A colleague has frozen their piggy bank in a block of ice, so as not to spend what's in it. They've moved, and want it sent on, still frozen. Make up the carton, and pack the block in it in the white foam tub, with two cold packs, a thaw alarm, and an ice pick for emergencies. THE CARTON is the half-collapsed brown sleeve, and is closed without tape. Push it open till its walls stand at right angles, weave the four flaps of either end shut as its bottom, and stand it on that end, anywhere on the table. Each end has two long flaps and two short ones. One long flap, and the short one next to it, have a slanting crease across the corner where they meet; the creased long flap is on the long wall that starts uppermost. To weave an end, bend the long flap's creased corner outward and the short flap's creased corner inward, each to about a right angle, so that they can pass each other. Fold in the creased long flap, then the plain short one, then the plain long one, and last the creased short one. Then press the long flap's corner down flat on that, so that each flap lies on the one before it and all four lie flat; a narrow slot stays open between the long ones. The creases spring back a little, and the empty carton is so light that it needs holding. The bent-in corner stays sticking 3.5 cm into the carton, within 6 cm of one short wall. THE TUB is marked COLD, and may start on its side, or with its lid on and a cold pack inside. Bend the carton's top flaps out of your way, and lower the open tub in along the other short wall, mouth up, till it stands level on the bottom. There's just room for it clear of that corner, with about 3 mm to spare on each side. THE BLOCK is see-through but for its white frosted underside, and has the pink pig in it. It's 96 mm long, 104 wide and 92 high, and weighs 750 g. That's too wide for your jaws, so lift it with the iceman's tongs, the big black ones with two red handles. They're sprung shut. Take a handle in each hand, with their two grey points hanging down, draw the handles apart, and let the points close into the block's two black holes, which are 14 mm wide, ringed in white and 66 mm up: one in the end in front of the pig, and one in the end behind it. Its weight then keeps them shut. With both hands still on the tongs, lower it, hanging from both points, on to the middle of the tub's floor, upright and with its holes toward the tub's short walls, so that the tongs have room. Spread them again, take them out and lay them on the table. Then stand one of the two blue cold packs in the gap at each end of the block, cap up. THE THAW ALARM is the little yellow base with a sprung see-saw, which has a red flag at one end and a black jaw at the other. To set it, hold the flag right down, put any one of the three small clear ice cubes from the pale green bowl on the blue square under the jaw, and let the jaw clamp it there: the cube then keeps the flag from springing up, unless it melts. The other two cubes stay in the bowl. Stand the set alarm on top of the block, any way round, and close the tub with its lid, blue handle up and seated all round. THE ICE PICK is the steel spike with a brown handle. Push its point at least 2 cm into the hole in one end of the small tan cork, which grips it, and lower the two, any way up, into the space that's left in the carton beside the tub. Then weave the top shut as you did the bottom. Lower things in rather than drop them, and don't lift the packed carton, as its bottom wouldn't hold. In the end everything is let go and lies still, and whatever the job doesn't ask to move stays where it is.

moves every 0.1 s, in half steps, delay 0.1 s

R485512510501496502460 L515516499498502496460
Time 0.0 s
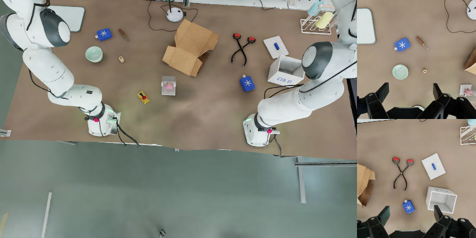C575 R657681450498600501599502488088e642635335 L384688480502600492600497491088e377641369

R469524518502490504460 L532532497496504493460
R447540532504484507460 L552552496496506488460
R431552542506480508460 L568566497496508484460
R423558546507476510460 L576572495495508482460
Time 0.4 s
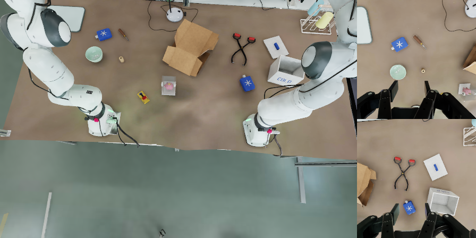C575 R652685453497600501600503492046e641636335 L389694480505599490599494489046e378641369

R441542534505482509460 L555552494497506486460
R443540534505482511469 L555550492497508486468
R440540537506480512484 L559552492497508486483
R431546542508478512494 L568560492498510483494
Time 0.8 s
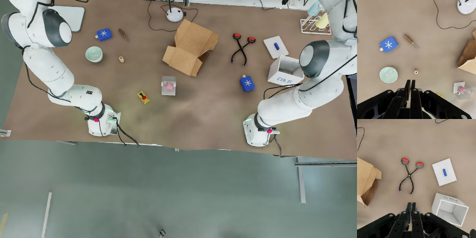C575 R644692458494600502600506501000e640636338 L397702479511599487598488487000e379641370

R443536534507482510500 L555548494497508486500
R439540535507480510500 L557552493497508486500
R436542537507480510500 L560554494498510483500
R427546542508478512500 L569562494499510480500
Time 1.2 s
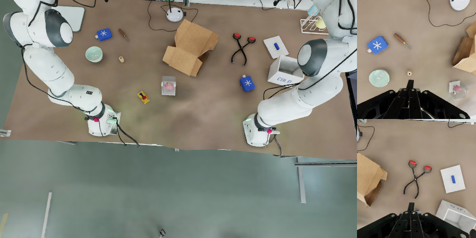C575 R636699463490599504599510509000e639637340 L406710478516598485597482485000e380641370

R441538534507482510500 L554550495499508485500
R439540535507480510500 L555552494499508485500
R437542539507480510500 L560554494498510483500
R428546543508478512500 L569560494497510481500
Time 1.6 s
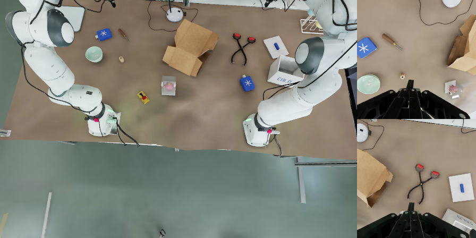C575 R627706468486599505598512518000e638638344 L414719478522596483595475482000e380642372

R441536534507482510500 L555548494499508485500
R439538535507482510500 L556552496498508483500
R437540539508480512500 L561552496498508483500
R428544543508478512500 L569558494499510480500
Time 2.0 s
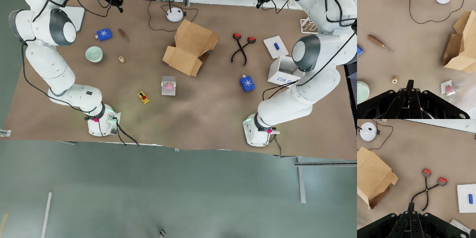C575 R619712472482598507595515526000e637639348 L422727477527594480593469479000e382643374

R441536534507482510500 L555546497499508485500
R439540538507482510500 L558550495499508485500
R434540543510480511500 L561552496500508482500
R427542546511478512500 L570560496499508480500
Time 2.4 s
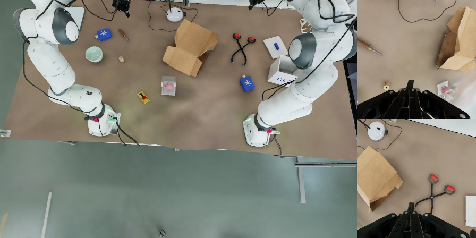C575 R611719477479597507592518535000e635641352 L431735476532592477590463477000e383645377

R441532539509482509500 L555548497501508484500
R438534541509482509500 L556552496500508482500
R434536547510482511500 L562552498500508482500
R425538552513478512500 L570558496499508480500
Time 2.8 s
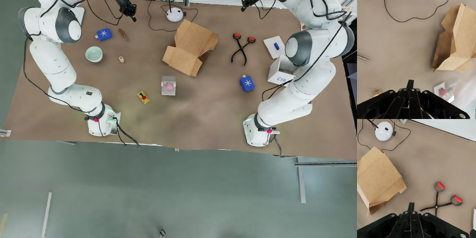C575 R603726481475596509588519543000e634644357 L439744475538589475586456474000e384648381

R440530544509482509500 L555546497501506484500
R437534548509482509500 L559550497501506484500
R432534552510482511500 L562552498500506482500
R423538557513480512500 L570558496499508480500
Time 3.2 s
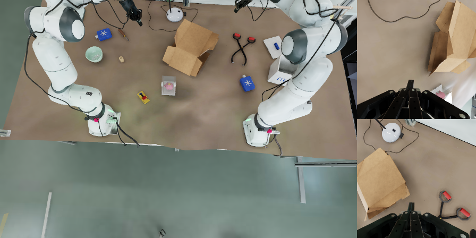C575 R594732485471595510584520551000e632647362 L447752475543586473582450473000e386651385

R437530548510484511500 L555546499501506484500
R435534549512482510500 L558550500500506482500
R432534551512480510500 L561550500502506481500
R425538556513478512500 L570556500501508479500
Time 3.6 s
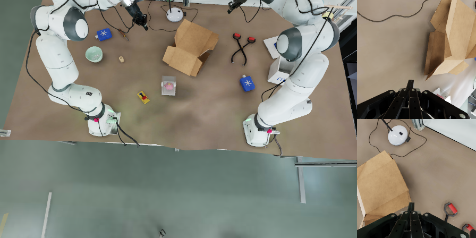C575 R586739490468594511579520558000e630651368 L455760473548583471578445471000e387654390

R437530548510484511500 L557544502501506484500
R434534551512484510500 L561548505500506482500
R431536553512482510500 L567548508502506481500
R421540556514480511500 L575554511503506479500
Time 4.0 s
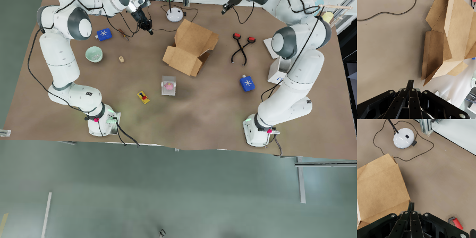C575 R578746495464593512573520565000e628656373 L463769472552579469573439469000e389659394

R435528549512484510500 L562542511502504481500
R433532550512484510500 L565546509500504482500
R431534553513482512500 L569546508500504482500
R422538558515480512500 L579552505502506481500
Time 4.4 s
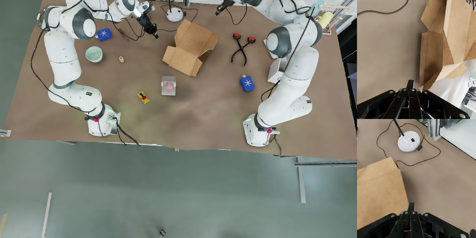C575 R570752500461591513567518572000e626662379 L471777471557575467569434468000e391665399

R435530549513484512500 L566540507503504485500
R432534552513484512500 L567540500503504487500
R429536554514484511500 L571538493503502487500
R420538559515482512500 L577538488503502489500
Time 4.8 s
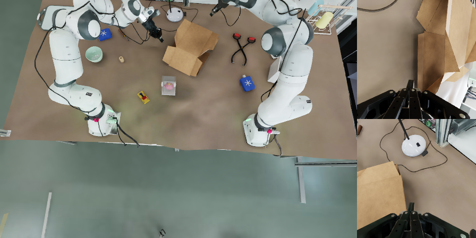C575 R562759505457589514561517577000e624670384 L480785469559573465565431467000e394670402

R432528551514484511500 L563528491502500490500
R432536551514484511500 L553522493503500492500
R432540551514484511500 L546516497503500492500
R428544552514484511500 L542512499504500494500
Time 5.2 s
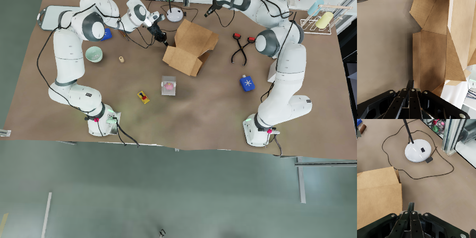C575 R553766509454587515554515583000e621679389 L487790466560572465564431467000e397674403

R436554542512486510500 L532506502504500494500
R449558533511490508500 L525502505502500495500
R463554524510494506500 L518498509502498495500
R471544517507496505500 L513496512502498495500
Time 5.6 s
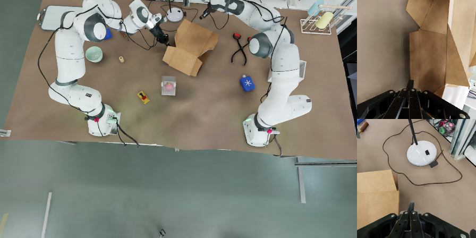C575 R547776512451586515550513586000e618688393 L490791464560572465564431466000e398675404

R476530514507496505500 L513494512502498495500
R480512513507496505500 L512494510502498495500
R481506512507496505500 L512496510502498495500
R483504511505498504500 L512496510502498495500
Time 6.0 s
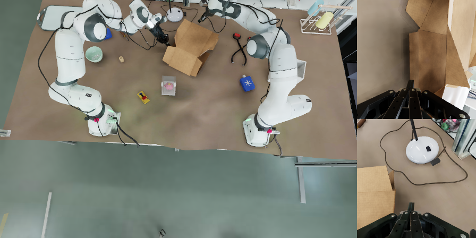C575 R545781512451586515549513586000e617692394 L490791465560572465564431466000e398675404

R484506508505498504500 L512496510502498495500
R484510508505498504500 L512496510501498493500
R484512508505498504500 L511496508501498493500
R484512508505498504500 L510496506
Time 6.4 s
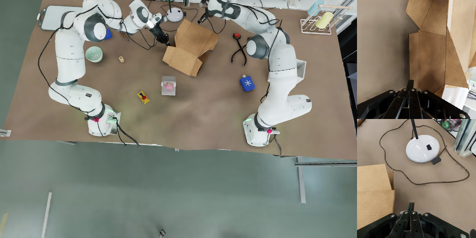C575 R545783512451586515549513586000e617693394 L490791465561572465563430467000e398675404

R484508508505498504500 L508498507
R485500510507498505500 L508496507
R485496510507498505500 L508496507
R485492510505498504500 L508496507
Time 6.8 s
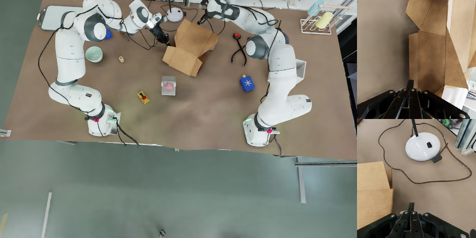C575 R545785512451586516549512586000e617694394 L490791465561571466563430467000e398675404

R486492507505498504500 L507498505
R488492506505498504500 L507498505
R488492506505498504500 L505498506
R488492506505498504500 L505498504
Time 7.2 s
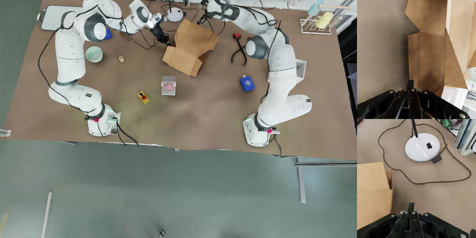C575 R545785512451586516549512586000e617694394 L491791465561571466563430467000e398675404

R488492506505498504500 L505498504
R488492506505498504500 L505498504
R489494505 L505498504
R493496504 L505498504
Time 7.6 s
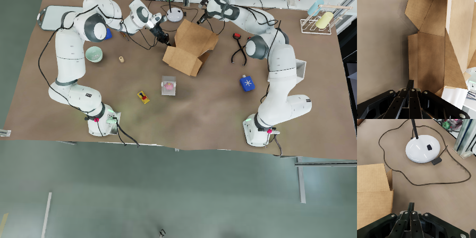C575 R544784512450585517549512587000e617694394 L491791465561571466563430467000e398675404

R495500503 L505498504
L505498504
L504498503
hold
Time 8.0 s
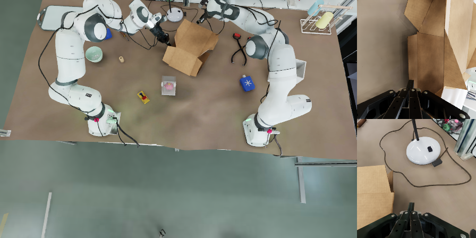C575 R543784512449585517548512587000e617694394 L491791466562571466562429466000e398675404

hold
hold
hold
hold
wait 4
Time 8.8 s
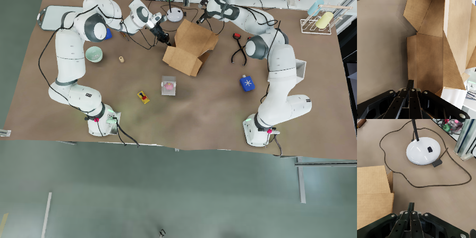C575 R543784513449584517548512587000e617694394 L491790466562570466562429466000e398675404

hold
hold
R495498491 L514512488
R490498485 L529524478
R486498478 L531540477
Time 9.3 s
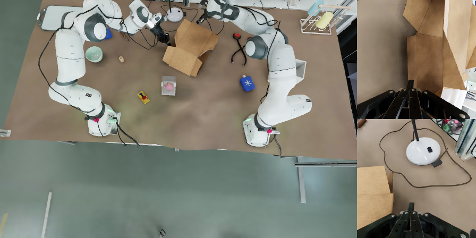C575 R542784513449584517548512587000e616694394 L493791465563570466561429467000e398676405

R485498474 L527552477
R492498475 L515546486
R500498478 L508536494
R508496480 L503524501
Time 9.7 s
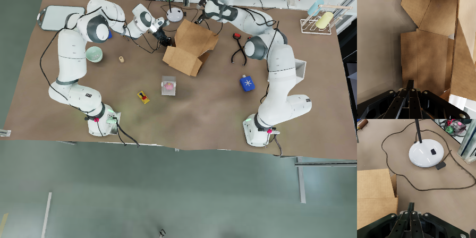C575 R539785511448584518548511587000e615694394 L496798462563570466561428467000e400679406

R512494483 L502518504
R512494483 L502518504
R512492483 L501524502
R504486469 L501530502
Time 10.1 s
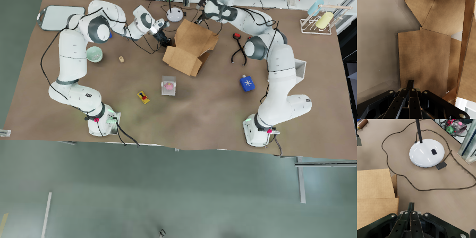C575 R539785511448584518548511587000e615694394 L496800462563570466561428467000e400681406

R494478454 L501536502
R486460437 L500536500
R483442423 L500536500
R482432412 L499536498
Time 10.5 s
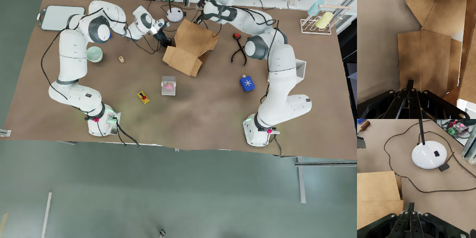C575 R536782509448583519548510587000e615690392 L496800463564569466561428467000e400681407

R480432400494500496500 L497536499
R476440391493500495500 L497536499
R477450388493502495500 L497536499
R488468405493504495500 L497536499
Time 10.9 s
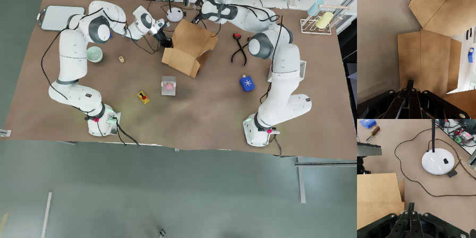C575 R530773500447583518546510588000e614680388 L496800463564569466561428467000e400681407

R491478412493504495500 L497536499
R497486419494504496500 L496536497
R503490431494504496500 L496536497
R503492436494504496500 L496536497
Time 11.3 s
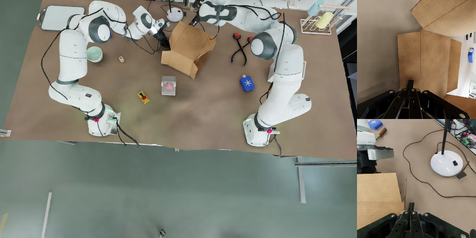C575 R527771493447583518546510588000e614674384 L496800463564569466561428467000e400681407

R504492437493504495500 L496536497
R503492440493504495500 L496536497
R503492445494504496500 L496536497
R504492446494504496500 L496536497
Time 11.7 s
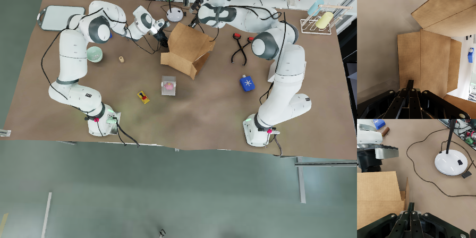C575 R525770489447583518546510588000e613672383 L496800463564569466561428467000e400681407

R505494448494504496500 L496536497
R505494448494504496500 L496536497
R504494446494504496500 L496536497
R507492452494504496500 L496536497
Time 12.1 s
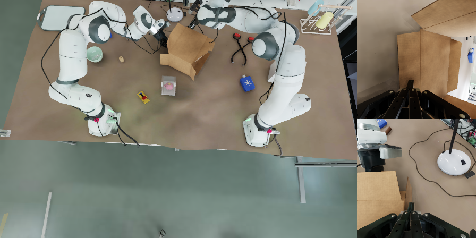C575 R524770487447583518546511588000e613671382 L496800463564569466561428467000e400681407

R509492455494504496500 L496536497
R511492461495504496500 L496536497
R513492464495506496500 L496536497
R513492464495506496500 L496536497
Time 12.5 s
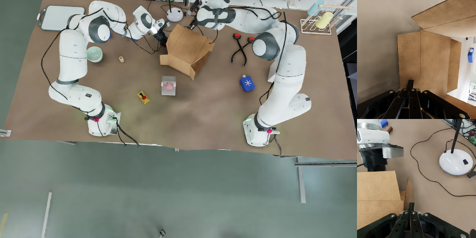C575 R523770486447583518546510588000e613670381 L496800463564569466561428467000e400681407

R513494464494504496500 L496536497
R513494464494504496500 L496536497
R513492464494504496500 L496536497
R513494464494504496500 L496536497
R513494464494504496500 L496536497
R513494464494504496500 L496536497
R513494464494504496500 L496536497
R513494464494504496500 L496536497
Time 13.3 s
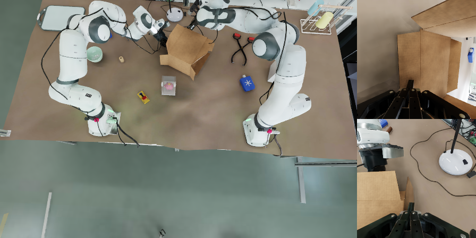C575 R523770486447583518547511588000e613669381 L496800463564569466561428467000e400681407

R514494466495504496500 L496536497
R512498471 L496536497
R511504477 L496536497
R508512485 L496536497
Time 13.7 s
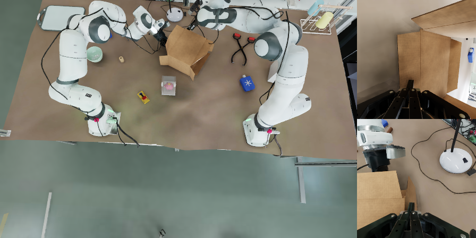C575 R524767483448584518548511587000e614667379 L496800463564569466561428467000e400681407

R506516490 L496536497
R505518493 L496536497
R505518493 L496536497
R505518493 L496536497
R505518493 L496536497
R506518495 L496536497
R506518495 L496536497
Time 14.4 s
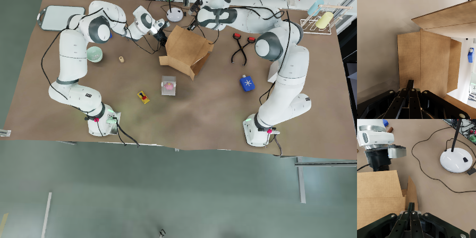C575 R524767482448584517548512587000e614666378 L496800463564569466561428467000e400681407

R504514495 L496536497
R505512497 L496536497
R504512498 L496536497
R504512498 L496536497
R511492508 L494514501
R516472519 L492492502
R525460514500498500500 L480466514501502506520
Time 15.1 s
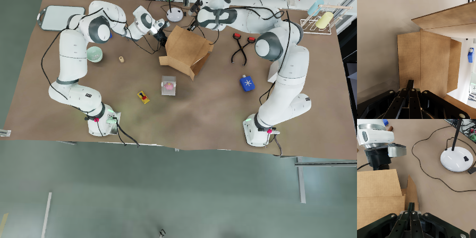C575 R524767482448584518549512587000e614665378 L496800463564569466561428467000e400681407

R532452506500494500500 L470442524501502506520
R539454498498492501500 L459420530501502506519
R544464476498490501500 L449406528498502505540
R545474457501486502500 L445402524496502506536
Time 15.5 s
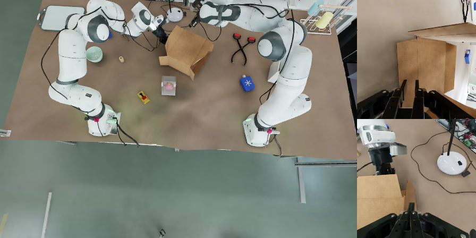C575 R528759483448583518548511587000e616662376 L495792469565568468559427466021e398679406

R545482439501484502500 L443404520496502509535
R538490447501486502500 L454430510496504509523
R540490446503486501500 L462430501496504509511
R542490445504486503500 L470426495495504507500
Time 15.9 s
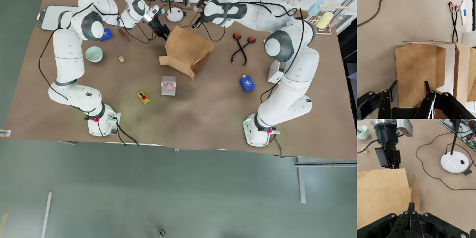C575 R532756476446583515544512589000e621656371 L490779473567567467558426466056e395673404

R543488440505486502500 L472414494492504506500
R538490456505488502500 L476428492492502506500
R539490453505488502500 L478422491493502504500
R540490451506488504500 L481418489492502502500
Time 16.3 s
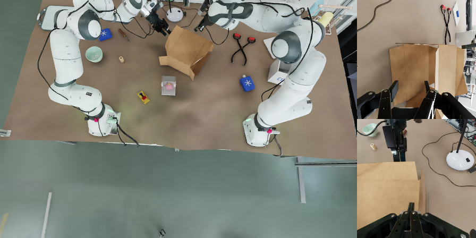C575 R536754468444582513539512591000e624651366 L488768474568565466556424466056e393670402

R541492443506486504500 L484406486491502500500
R535494459507490501500 L486424487492502502500
R542494450508488503500 L495430485492500502500
R545494439509486504500 L501438479491500500500
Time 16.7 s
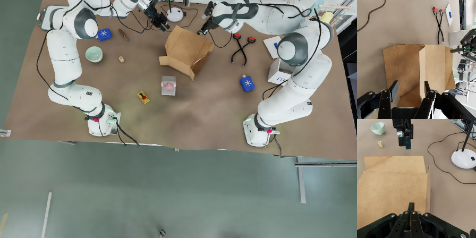C575 R540754461442581512535512593000e627647360 L487758474569563464554422467056e391667400

R542496445508486503500 L504452478491500500500
R549496437508486503500 L520478469492500502500
R550494430509484504500 L535504462493500504500
R541492439508486503500 L533512463491498505500
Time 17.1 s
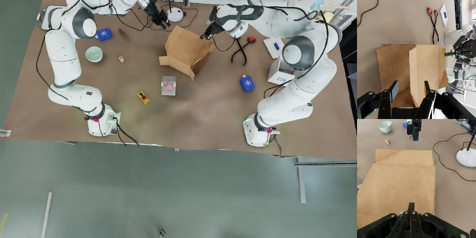C575 R545754452439579511530510595000e629643354 L490753472570561462551421467056e391666400

R543492431508484503500 L541530461494498505500
R545488425507484505500 L545544461495496507500
R537488436507484505500 L537542468495496507500
R542486432507484505500 L532538470496496506500
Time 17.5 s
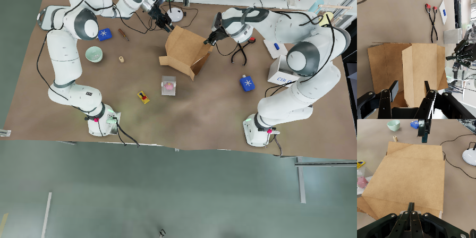C575 R551755442437577510525508596000e629639345 L497757468570560461551420468056e394667400

R543486426507482505500 L527532473496496506500
R534486435507484505500 L518524478496496506500
R541486430510484506500 L509514482496498506500
R543484426510484506500 L503508487496498506500
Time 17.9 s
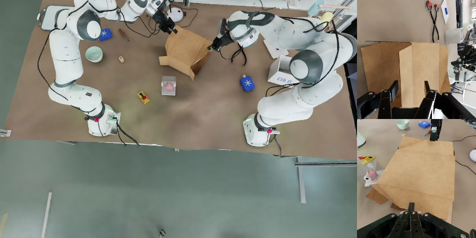C575 R557755432435576508520507598000e629636336 L501761466570560461552420468056e396668400

R542484425511482508500 L497504490496498506500
R547482420511482508500 L496504493498498505460
R549480419511482508500 L496504493498498505460
R551480416511482508500 L496504493498498505460
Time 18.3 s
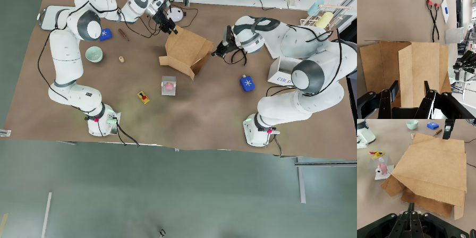C575 R563755420433574505513505599000e629635325 L501761466569560461551420468040e396668400

R536480439509486509500 L498504492498498505460
R531478446509488509500 L497504490496498506475
R525478452509488509500 L497504490496498506486
R516480465508488507500 L495506491498498505500
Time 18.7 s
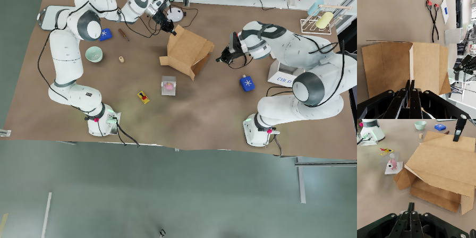C575 R569755410431572504509503600000e629635315 L501761465570560461551420469004e396668400

R508482480507490505500 L495506491498498505500
R499480494507494505500 L495506491498494505500
R493482499505494506500 L495504489498490505496
R492482502505494504500 L493502486498484505496
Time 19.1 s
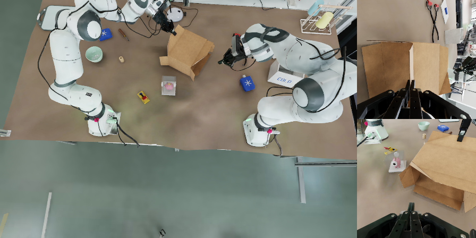C575 R571755408431572504508502600000e629635311 L502761466570560462551420469004e396668400

R492484502505494504500 L491502482498478505496
R492484502505494504500 L486500476497472508496
R492484502505494504500 L479500472497468508496
R492484502505494504500 L475500468498466510496
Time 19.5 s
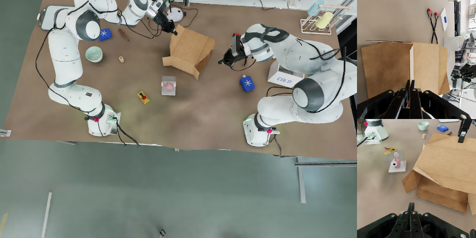C575 R571755408431572504508502600000e629635311 L504761466575559470554419476004e396665398

R492484502505494504500 L472500467498464510496
R479496504505494504500 L468502464498464510496
R467512506504496503500 L468502464497466508496
R458526506 L468504467499472507496
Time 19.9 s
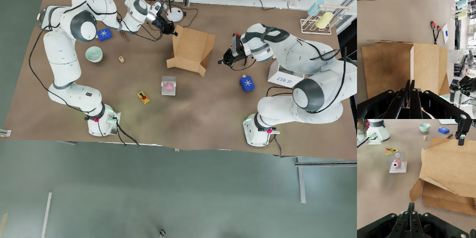C575 R570754407429571504506500600000e629635311 L504761464579559484558419487004e395659392

R456538507 L467504470499478507496
R459548507 L468504473501484506496
R463550510 L470504477501488506496
R467546515 L474504480501492506496
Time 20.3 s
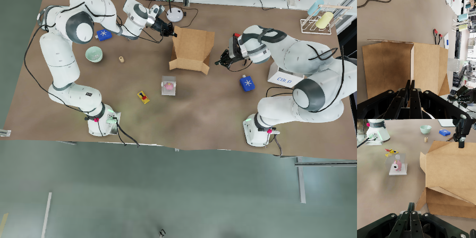C575 R565757406429570504505499600000e628635313 L503761463580560492559420494004e394655389

R469540518 L475504481500494504496
R470534520 L478506482500496504496
R469532518 L478506482500496504496
R468532516 L478506482500496504496
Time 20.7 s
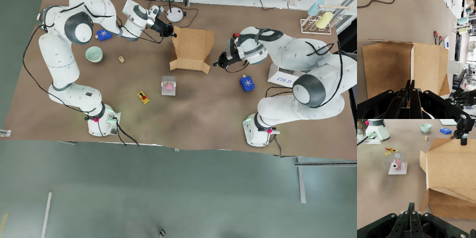C575 R563759406429570504505499600000e628635317 L502761462580560493560420495004e394654388

R471532515 L478506482500496504496
R476528514 L476506483500496504496
R480524514 L476506483
R483520515 L476506483
